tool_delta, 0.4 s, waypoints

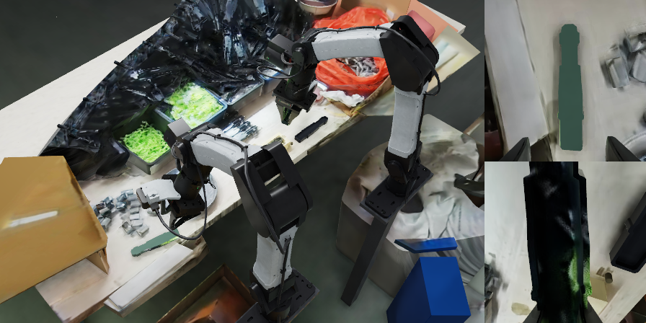R 133 1016 929, -16 99 -5, 88 12 -46, 18. L -149 993 603, -43 87 -25, -49 1 87, 43. Camera 1083, 1 79 61, 100 -1 0

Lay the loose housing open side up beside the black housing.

R518509508488514542487 L500500500500500500501
